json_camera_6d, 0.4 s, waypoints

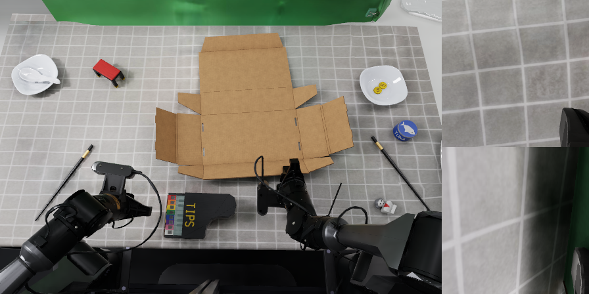R 170 62 846, 0 -47 88, -5 -88 -47, 3. L -216 131 775, 6 10 99, 99 15 -7, 0. Camera 856, -2 -34 -94
{"right": {"position": [0.170, 0.062, 0.846], "rotation": [-0.999, 0.044, 0.029, -0.052, -0.882, -0.468], "gripper": 0.003}, "left": {"position": [-0.216, 0.131, 0.775], "rotation": [0.155, -0.984, 0.087, 0.986, 0.149, -0.072], "gripper": 0.000}}

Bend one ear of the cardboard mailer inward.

{"right": {"position": [0.160, 0.053, 0.839], "rotation": [-0.999, 0.054, 0.000, -0.051, -0.952, -0.301], "gripper": 0.000}, "left": {"position": [-0.216, 0.131, 0.775], "rotation": [0.155, -0.984, 0.087, 0.986, 0.149, -0.072], "gripper": 0.000}}
